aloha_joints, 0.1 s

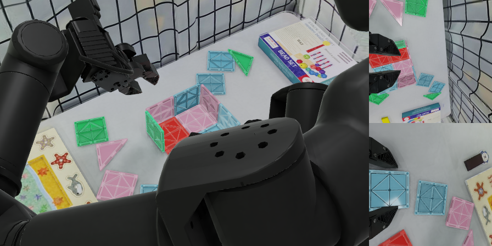R joints -6 -11 54 -121 21 80 33, 285 78 10, 21 44 -87, 90 -44 -1, 74. L joints -60 48 -60 -97 129 53 41, 486 79 203, 28 -51 -81, -27 -85 44, 30. Camera -108 381 872, 53 -36 -77, -56 -83 0
[-1.056, 0.835, -1.053, -1.691, 2.253, 0.922, 0.722, 0.28, -0.098, -0.199, 0.942, -2.106, 0.373, 1.404, 0.577, 0.68]

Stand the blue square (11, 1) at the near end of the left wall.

[-1.056, 0.835, -1.053, -1.691, 2.253, 0.922, 0.722, 0.28, -0.120, -0.222, 0.945, -2.225, 0.378, 1.462, 0.614, 0.59]
